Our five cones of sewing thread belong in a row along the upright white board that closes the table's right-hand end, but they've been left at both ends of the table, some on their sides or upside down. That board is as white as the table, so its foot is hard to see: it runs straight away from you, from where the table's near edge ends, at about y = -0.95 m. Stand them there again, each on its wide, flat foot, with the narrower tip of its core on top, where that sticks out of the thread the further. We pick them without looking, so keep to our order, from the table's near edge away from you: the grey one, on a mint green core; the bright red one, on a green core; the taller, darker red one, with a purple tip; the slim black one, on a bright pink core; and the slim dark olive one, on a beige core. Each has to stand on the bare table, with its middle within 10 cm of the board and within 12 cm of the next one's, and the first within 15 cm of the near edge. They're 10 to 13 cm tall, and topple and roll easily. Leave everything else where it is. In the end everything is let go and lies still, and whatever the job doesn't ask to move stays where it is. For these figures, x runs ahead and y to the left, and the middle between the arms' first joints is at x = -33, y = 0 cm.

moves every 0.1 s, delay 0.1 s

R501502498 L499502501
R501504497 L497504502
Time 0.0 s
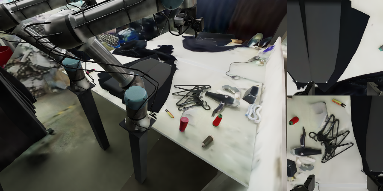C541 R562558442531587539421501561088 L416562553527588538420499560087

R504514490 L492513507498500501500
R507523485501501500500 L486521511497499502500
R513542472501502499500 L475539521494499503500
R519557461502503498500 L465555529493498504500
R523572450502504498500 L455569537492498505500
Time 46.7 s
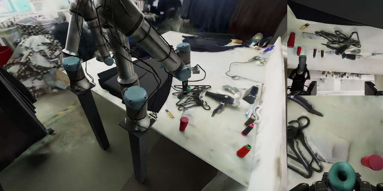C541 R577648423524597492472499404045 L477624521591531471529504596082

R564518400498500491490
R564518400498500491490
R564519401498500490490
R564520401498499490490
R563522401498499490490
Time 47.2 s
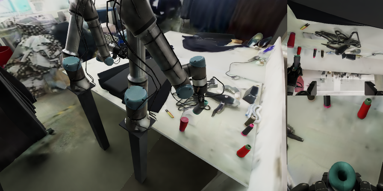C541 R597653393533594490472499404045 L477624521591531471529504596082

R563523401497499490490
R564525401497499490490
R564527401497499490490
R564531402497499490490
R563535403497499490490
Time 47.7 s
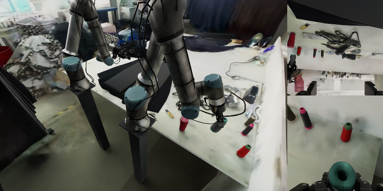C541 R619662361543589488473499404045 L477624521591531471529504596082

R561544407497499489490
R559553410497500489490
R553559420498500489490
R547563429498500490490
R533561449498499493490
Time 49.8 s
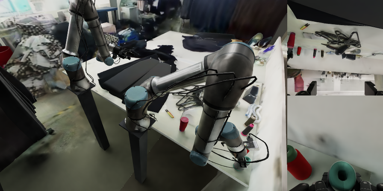C541 R641694329556582485474500403045 L477624521591531471529504596082

R500499500500500500520
R499499500500500500517
hold
hold
hold
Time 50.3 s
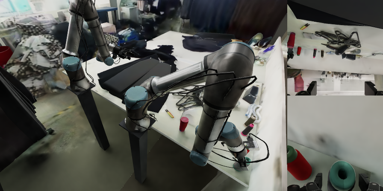C541 R640693329556582485474500403065 L477624521591531471529504596082

R496494501
R492489503
R479469506
R467452510
R456442517504501505518
R449437524508502511518
R449451533514504520518
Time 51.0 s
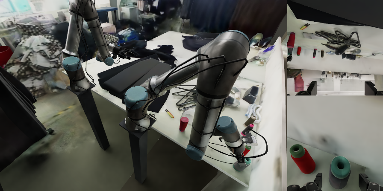C541 R632682332554583486474501403065 L477624521591531471529504596082

R450466541519506528518
R449479551523508536506
R448486561526509541500
R445488569527510546500
R441488575528510550500
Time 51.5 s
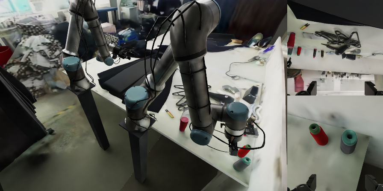C541 R617674346522597504465512407083 L477624521591531471529504596082

R438487579528511553500
R436486582527511555500
R437485580526511557500
R439485579524510558500
R446489570522508555500
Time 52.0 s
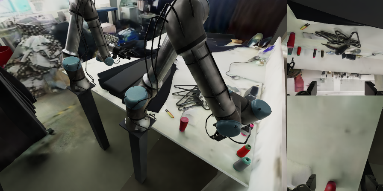C541 R598671369470589533447513416083 L477624521591531471529504596082

R452493561519507551500
R463502545513505537500
R472510533508503525500
R481514521504501514500
R487516514502500507500
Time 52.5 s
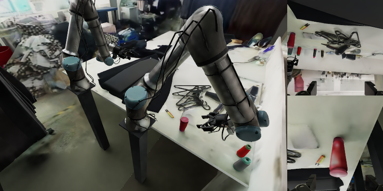C541 R585671385439563547439501421083 L477624521591531471529504596082

R492513509501500503500
R494509506
R497506503
R498504502
R499502501
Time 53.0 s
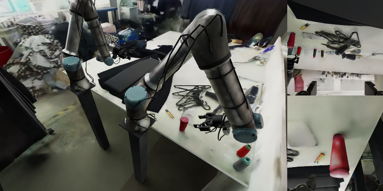C541 R583674386438562548439500421083 L477624521591531471529504596082

R500502501
hold
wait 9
R495505502
R491511505
R481525512
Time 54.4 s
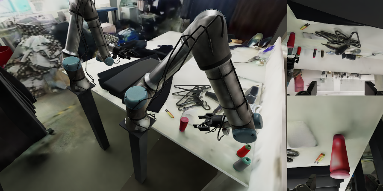C541 R582675387438562548439500421083 L477624521591531471529504596082

R472538518
R467544523
R465547526
R468541524
R472535521
